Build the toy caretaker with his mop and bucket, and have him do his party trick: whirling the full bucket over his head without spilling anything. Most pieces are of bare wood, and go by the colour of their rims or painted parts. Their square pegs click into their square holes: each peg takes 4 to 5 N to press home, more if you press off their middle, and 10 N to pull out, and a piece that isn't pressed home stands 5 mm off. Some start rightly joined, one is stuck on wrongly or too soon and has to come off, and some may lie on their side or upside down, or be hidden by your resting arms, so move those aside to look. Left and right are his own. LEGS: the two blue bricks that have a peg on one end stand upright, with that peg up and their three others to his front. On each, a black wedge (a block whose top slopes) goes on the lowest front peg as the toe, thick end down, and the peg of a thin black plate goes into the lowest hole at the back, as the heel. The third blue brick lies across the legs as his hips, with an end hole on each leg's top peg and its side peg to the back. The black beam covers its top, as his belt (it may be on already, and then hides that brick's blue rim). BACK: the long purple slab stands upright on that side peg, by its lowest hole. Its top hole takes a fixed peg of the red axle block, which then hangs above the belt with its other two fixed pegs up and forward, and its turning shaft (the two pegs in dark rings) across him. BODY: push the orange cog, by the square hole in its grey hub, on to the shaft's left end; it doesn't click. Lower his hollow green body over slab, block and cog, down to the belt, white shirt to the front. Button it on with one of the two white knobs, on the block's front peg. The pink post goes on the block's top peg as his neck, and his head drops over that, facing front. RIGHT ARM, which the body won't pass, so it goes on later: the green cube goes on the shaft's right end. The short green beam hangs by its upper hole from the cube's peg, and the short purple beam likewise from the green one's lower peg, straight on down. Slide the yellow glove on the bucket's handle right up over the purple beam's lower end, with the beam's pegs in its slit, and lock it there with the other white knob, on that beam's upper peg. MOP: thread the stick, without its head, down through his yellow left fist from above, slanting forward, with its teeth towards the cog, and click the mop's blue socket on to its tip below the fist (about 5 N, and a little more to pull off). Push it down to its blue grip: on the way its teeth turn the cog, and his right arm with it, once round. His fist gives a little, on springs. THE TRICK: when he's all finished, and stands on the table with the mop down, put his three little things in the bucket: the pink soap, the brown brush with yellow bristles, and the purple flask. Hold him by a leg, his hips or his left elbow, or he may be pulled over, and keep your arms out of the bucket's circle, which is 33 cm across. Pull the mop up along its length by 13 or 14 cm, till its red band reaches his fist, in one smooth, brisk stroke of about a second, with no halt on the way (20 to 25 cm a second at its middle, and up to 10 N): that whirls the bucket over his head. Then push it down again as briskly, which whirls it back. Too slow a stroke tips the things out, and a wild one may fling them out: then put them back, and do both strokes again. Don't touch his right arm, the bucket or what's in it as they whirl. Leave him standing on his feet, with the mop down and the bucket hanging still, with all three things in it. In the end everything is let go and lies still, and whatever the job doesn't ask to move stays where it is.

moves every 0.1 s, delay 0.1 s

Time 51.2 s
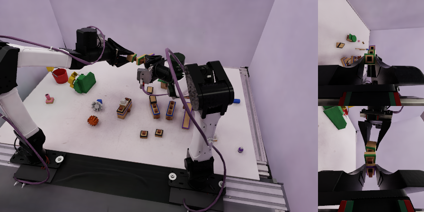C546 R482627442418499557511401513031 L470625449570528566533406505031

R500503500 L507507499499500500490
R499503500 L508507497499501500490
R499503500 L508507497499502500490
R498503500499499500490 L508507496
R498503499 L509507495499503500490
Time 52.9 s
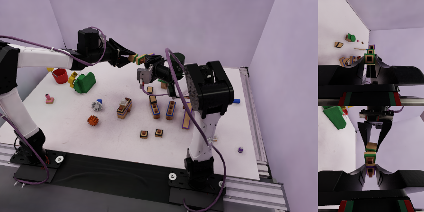C546 R482626442418498557511401513031 L471625449570527566533406505031

R499503500 L508507495498503500490
R499503500 L508507495498503500490
R499503500 L508507495498504500490
R499503500 L508507495498504500490
R499503500 L508507495498504500490
R499503500 L508508495498503500490
R499503500 L508508495498504500490
R499503500 L508507495499503500490
R499503500 L508507495499503500490
R499502500 L508507495499504500490
L509507495499504500490
L509506495499504500490
L509506495499504500490
R501504501498500500490 L509499492499503499490
R502508502496501499490 L509493490500502498490
R504511503495502499490 L509489489500503497490
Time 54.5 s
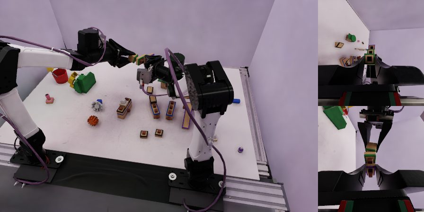C546 R482627442418498557511401513031 L471625449569528567533406505031

R505514504494503499490 L510486488501504496490
R504513503494502499490 L511488487498509492490
R504513503494502499490 L513489486495514488490
R503512502495502499490 L514492486492518484490
R503510502495501499490 L515495487491521482490
